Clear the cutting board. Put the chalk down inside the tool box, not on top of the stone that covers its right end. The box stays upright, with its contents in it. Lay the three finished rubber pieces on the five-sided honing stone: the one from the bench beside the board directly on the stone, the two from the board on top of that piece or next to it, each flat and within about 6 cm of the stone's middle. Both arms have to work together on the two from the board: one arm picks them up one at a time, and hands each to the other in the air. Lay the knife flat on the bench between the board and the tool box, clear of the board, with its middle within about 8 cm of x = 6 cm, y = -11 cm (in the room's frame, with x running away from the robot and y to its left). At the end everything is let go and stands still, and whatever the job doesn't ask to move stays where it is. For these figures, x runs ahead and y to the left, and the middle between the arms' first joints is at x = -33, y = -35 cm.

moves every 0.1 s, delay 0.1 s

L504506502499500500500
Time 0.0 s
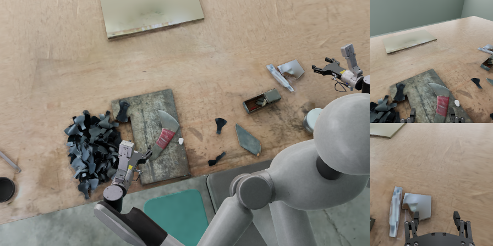C573 R654812421458556571587501550070e689803300 L457778318521556580597501474069e505747216

L508511503498500501500
L517525506494500501495
L524536509492500501495
L533546512490501501492
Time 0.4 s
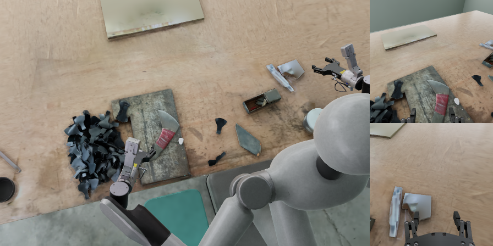C573 R654812421458556571587501550070e689803300 L461785321519561577597502475067e506747216

L537551513489501502494
L540553513489502502491e500513503
L540552514489502502494e496516507
L539549518491501501491
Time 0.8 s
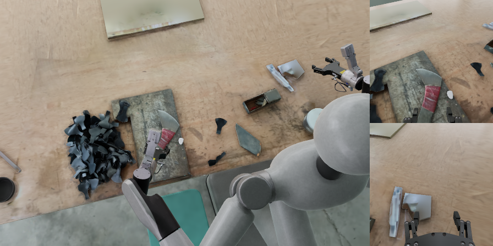C573 R654812421458556571587501550070e689803300 L475807326516573566597502474058e505749216

L540550516490502501494
L536546513490502502492
L533540512491502502495
L524527509494501500495
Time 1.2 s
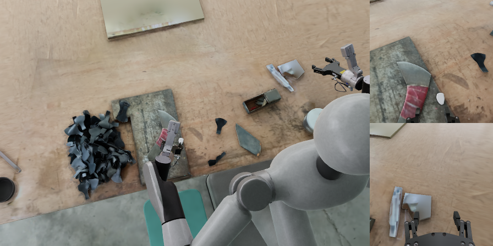C573 R654812421458556571587501550070e689803300 L488826331514582555597501474049e500752222

L516516507497501500500
L507507504
L504502501
hold
